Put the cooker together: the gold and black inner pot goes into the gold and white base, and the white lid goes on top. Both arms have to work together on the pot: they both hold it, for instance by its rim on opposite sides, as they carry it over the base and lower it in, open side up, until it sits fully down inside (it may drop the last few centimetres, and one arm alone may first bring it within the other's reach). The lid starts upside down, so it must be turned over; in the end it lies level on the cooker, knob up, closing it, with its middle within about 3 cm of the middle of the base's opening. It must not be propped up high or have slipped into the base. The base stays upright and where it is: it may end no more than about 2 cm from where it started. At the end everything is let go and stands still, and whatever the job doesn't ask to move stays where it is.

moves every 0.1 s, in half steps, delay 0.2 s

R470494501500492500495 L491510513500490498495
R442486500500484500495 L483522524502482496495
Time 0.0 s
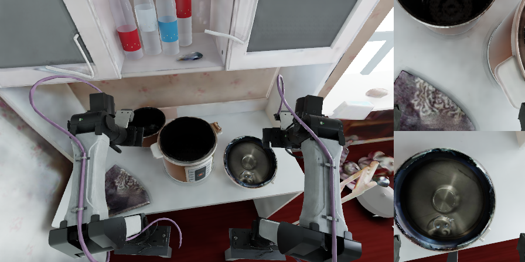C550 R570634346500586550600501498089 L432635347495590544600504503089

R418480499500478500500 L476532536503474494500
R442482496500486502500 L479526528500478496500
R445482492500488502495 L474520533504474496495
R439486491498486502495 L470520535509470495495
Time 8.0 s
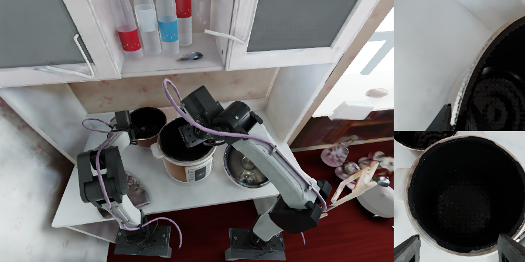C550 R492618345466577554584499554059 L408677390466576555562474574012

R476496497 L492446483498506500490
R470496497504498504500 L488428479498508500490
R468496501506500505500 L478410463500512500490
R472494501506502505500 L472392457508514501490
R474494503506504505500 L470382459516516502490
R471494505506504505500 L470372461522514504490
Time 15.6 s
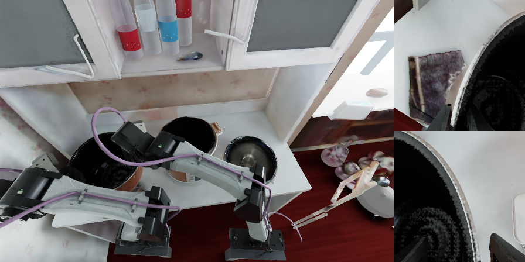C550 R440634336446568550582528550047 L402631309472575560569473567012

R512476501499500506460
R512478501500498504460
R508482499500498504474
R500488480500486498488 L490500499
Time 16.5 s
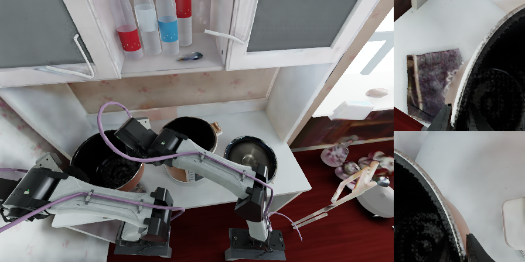C550 R442633340448566554584530545011 L405630309472575560569473567011

R496490481500488498490 L486502501
R496490481500488500490 L486502501
R496490481500486500490 L486500501
R496490481500488500490 L486500501
R496490481500488500490 L486500501
R496490481500488500490 L486500501
R496490481500488500490 L486500501
R496490481500488500490 L486500501
R496490481500488500490 L484500500
R496490481500488500490 L484500500
R494490481500488500490 L484500500
R513486505498494500490 L508490515498500500490
R533480530498502500490 L533480530
R531480527 L530480525
R535472532 L533472528500498500490
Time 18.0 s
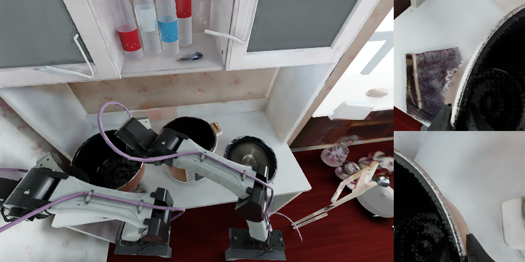C550 R445632341449567554585529544011 L406630310473576559570473566011

R530470535498498502490 L531466533498498502490
R537468546 L536462542
R539462548498498502490 L539460546498496502490
R537462548 L538460544498494502490
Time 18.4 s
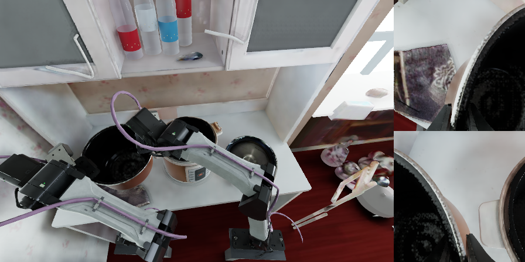C550 R454628346452570553587529541011 L415626317477578558571473565011

R535462550500496504490 L538458544500492504490
R539466552500498504490 L537460550499496506490
R542468555501500506490 L540464557501498506490
R546478555503504506490 L540472561503500508490
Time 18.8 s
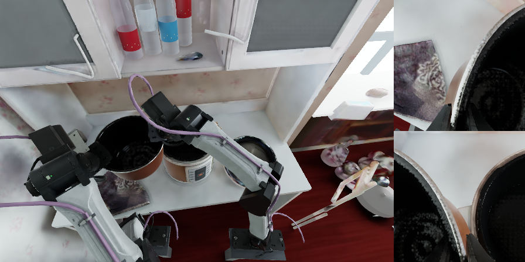C550 R463624352455572552588528538011 L423622323480580556572473564011

R553482552505506509490 L544478561505504509490
R540478542509506509490 L529476545509502509490
R540472540513508509490 L529470547513504511490
R541468547515508512490 L533468554517506512490
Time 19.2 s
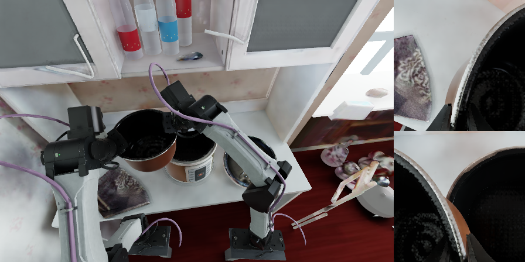C550 R475625358460576552591528531011 L434622332485584553576475561011

R536468544515508512490 L525468553517504512490
R543468547515512512490 L530466561519508512490
R545468549517512512490 L531464568519510514490
R538468544517510512490 L526470561517508514490
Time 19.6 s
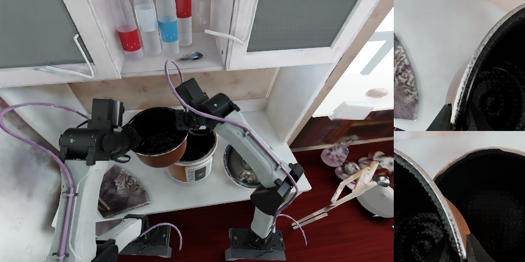C550 R484625362463576554593527525011 L441623339489584553579475556011

R546468545517514510490 L531470566519510512490
R546470545517514510490 L533472570519512512490
R542472541515514510490 L529472565519512512490
R547478545515516510490 L534478574519512512490
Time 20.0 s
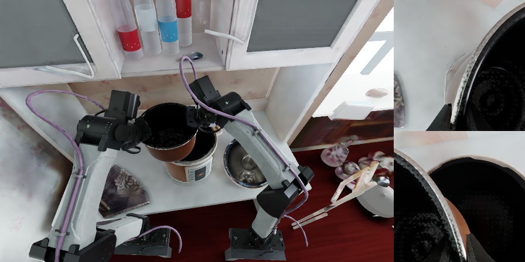C550 R496625366468575558595528516011 L451623347494584554584475548011

R551482548515516510490 L538484576519514512490
R538482544515514510490 L529482567519512512490
R531490550519508510490 L521492567521506512490
R520502554521504510490 L518502562523502512490
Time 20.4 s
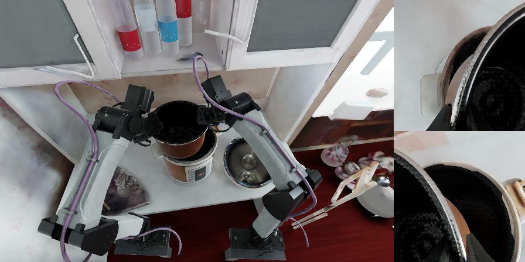C550 R506628369474577559596527508011 L459626354499585553588475541011

R512522556519500510490 L510524557523498512490
R504536555519498510490 L504540555521496510490
R493544550519496510490 L491546547523496510490
R483536542521496510490 L484538540525496513490
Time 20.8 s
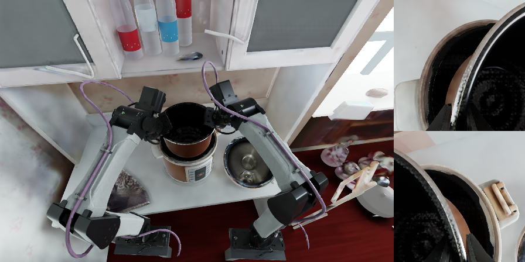C550 R511636372475577559596527505011 L464634358500586552589476539011

R482506536523496510490 L482510532525496511490
R482496532523498510490 L481498530527496511490
R483494530523498510490 L481496530527496511490
R483498530521498510490 L481500530525496511490
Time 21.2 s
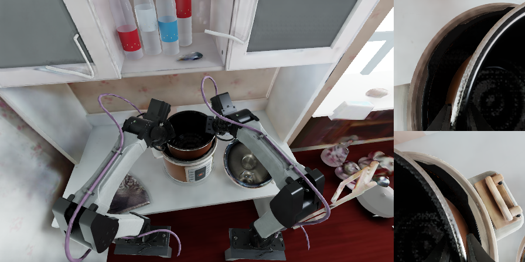C550 R511647373475577558596527505011 L464645359500586551589476540011

R483488528521498510490 L481490528525496513490
R483484528519498510490 L481486528525496513490
R483482526519498510490 L479484528523496512490
R483482526519498510490 L479484526523496512490
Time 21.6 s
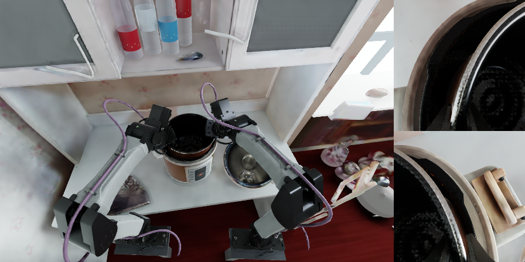C550 R511652374475577559596527506011 L464650359500586552588476540011

R483486524517498510490 L479486526523496512490
R481492524515498510490 L479490524521496512490
R482498522513498511490 L478494522519496512490
R480502518509498511490 L478496520515496514490
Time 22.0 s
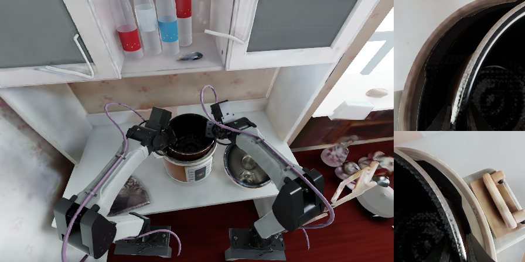C550 R511653375475575562596526507011 L465652360501584555588474539011

R480500516507498511490 L478494518515496514490
R480500516505498511490 L478494516513496513490
R480500516505498511490 L478494516513496513490
R480500514505498511490 L478494516511496513490
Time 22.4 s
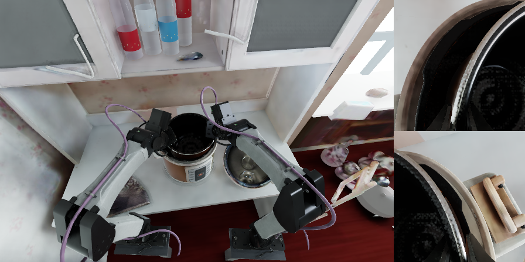C550 R511653375475573564596526508011 L465652361501583556588473538011

R480502514505498511490 L478494518511496513490
R482500514503498510490 L478492516511496513490
R483500512503498510490 L478494514509496513490
R483500508501500510490 L481494512507496513490
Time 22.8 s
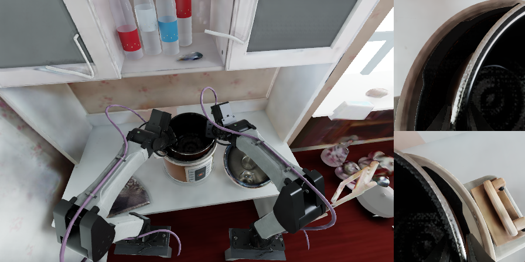C550 R511653376475572565596526509011 L464652361500582558588473538011

R485500508499500510490 L481494510507496511490
R485502504499500508490 L483496508505498511490
R487502505499500508490 L485496506505498509490
R490502501497500508490 L487498505503498508490
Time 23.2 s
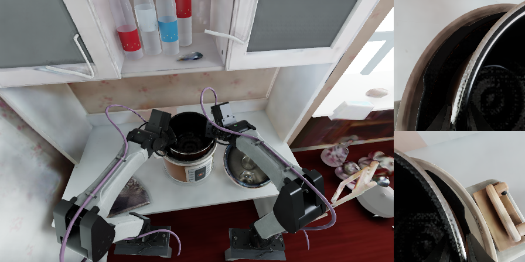C550 R511653377474571566596527509011 L464652362499581559589473538011

R492502499497500506490 L490498503503498508490
R494502497496502504490 L492498503501500506490
R503494494 L498496504
R507488495 L502494504
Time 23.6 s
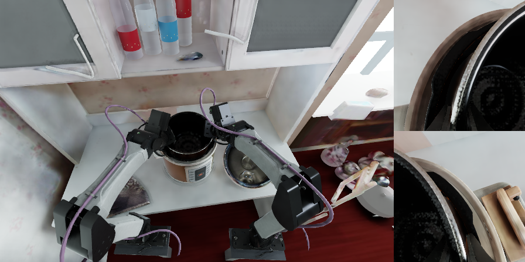C550 R508655378470571564595530511011 L462652362496581559589476539011

R506486497 L504494504
R508486499502506500490 L504494502
R508484501504506500490 L504494504
R508484501504506500490 L502494504
